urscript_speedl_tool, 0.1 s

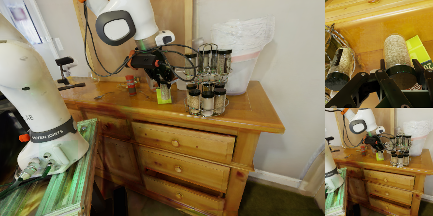R -9 189 583, 21 94 29, -81 0 59, 44. Camera 300, -4 46 89, 100 10 0

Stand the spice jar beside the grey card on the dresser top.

speedl(in_tool([0.015, -0.002, 0.039, 0.00, 0.00, 0.00]), a=5)
rq_move(244)
